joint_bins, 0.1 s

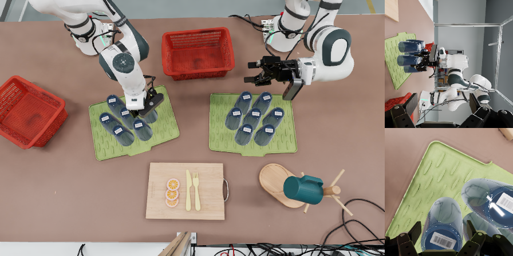R joints 33 18 4 -125 -3 142 -7, 439 -177 88, -1 0 -100, 73 -68 0, 81. L joints -12 -5 7 -147 -92 96 52, 413 231 333, 2 -100 -4, 1 -4 100, 90. Camera 891 64 1040, -35 -3 -93, 0 100 -3

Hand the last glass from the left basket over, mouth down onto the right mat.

128 123 128 129 129 122 128 229 128 128 128 128 128 128 128 255
